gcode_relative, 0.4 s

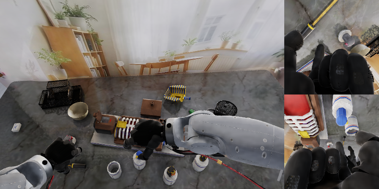R 332 9 144, -39 36 -85, -68 -74 0, 36, tips -20 -128 217, -5 -166 202, -6 -114 116, 1 -118 100, 4 -112 83. L 330 265 58, -10 -8 -99, 99 -10 -10, 37, tips -20 144 197, -10 183 190, -14 134 98, -5 130 90, 3 129 80. Camera 93 -19 711, 66 1 -75, -1 -100 -2

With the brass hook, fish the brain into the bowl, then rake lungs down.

T1 G91 G1 X0.0 Y0.0 Z0.0 A0.0 B0.0 C0.0 S39.3
T2 G91 G1 X-15.5 Y1.6 Z-15.1 A0.1 B0.1 C0.0 S36.1
